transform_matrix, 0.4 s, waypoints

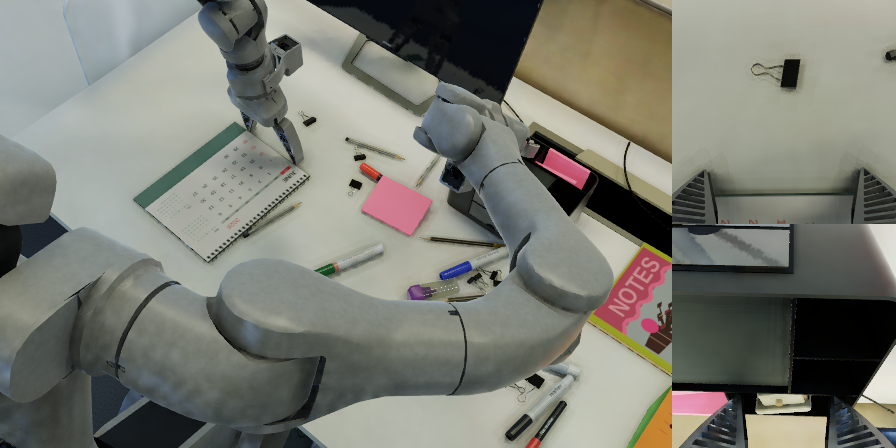R 721 -259 111, 69 -15 -70, 19 98 -3, 63. L 588 135 14, 16 -3 -99, -23 -97 0, 109. Camera -159 -395 1074, 50 27 -82, 48 -88 1
right matrix: -0.696 0.187 0.693 0.721 0.113 0.982 -0.152 -0.259 -0.709 -0.028 -0.704 0.111; gripper: 0.063
left matrix: 0.960 -0.227 0.161 0.588 -0.225 -0.974 -0.034 0.135 0.165 -0.003 -0.986 0.014; gripper: 0.109

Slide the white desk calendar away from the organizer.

right matrix: -0.707 0.205 0.677 0.702 0.143 0.979 -0.147 -0.252 -0.693 -0.007 -0.721 0.166; gripper: 0.064
left matrix: 0.967 -0.216 0.138 0.563 -0.214 -0.976 -0.029 0.140 0.141 -0.001 -0.990 0.015; gripper: 0.110
